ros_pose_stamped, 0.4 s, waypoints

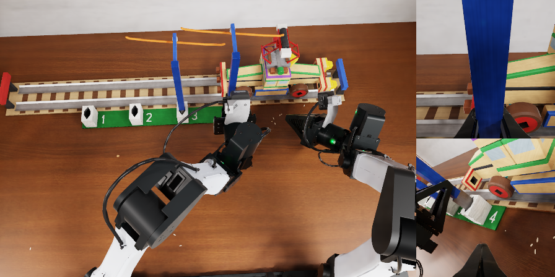R 394 -200 105, 60 73 -33, 44 -65 -62, 0. L 457 -52 108, 99 4 -17, 3 -100 -1, 17. Camera 29 22 899, 37 -1 -93, -4 -100 0
right_pose: {position: {x: 0.3936, y: -0.1995, z: 0.1047}, orientation: {x: -0.812, y: -0.066, z: -0.405, w: 0.416}}
right_gripper: {position: 0.0000}
left_pose: {position: {x: 0.4570, y: -0.0522, z: 0.1082}, orientation: {x: -0.764, y: -0.009, z: -0.645, w: 0.015}}
left_gripper: {position: 0.0165}

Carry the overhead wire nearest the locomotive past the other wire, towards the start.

right_pose: {position: {x: 0.3934, y: -0.1993, z: 0.1045}, orientation: {x: -0.812, y: -0.066, z: -0.405, w: 0.416}}
left_pose: {position: {x: 0.4547, y: -0.0497, z: 0.1489}, orientation: {x: -0.760, y: -0.020, z: -0.650, w: 0.011}}
left_gripper: {position: 0.0000}
